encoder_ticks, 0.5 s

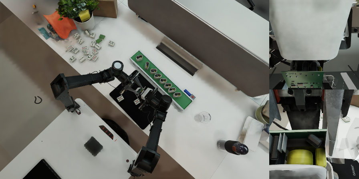R joints 19 112 76 1 -69 -33, 381 2 172, -4 98 -21, 100 4 0, 46. L joints -22 101 68 23 63 -169, 374 -4 241, 7 -99 -10, 100 7 0, 37. Camera 208 -118 1071, 18 16 -97, 68 -74 0
2270,3323,2914,2062,1260,1668,46,1802,3202,2822,2308,2767,127,37

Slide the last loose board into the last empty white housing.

2271,3323,2912,2064,1248,1668,35,1802,3215,2822,2322,2767,127,26
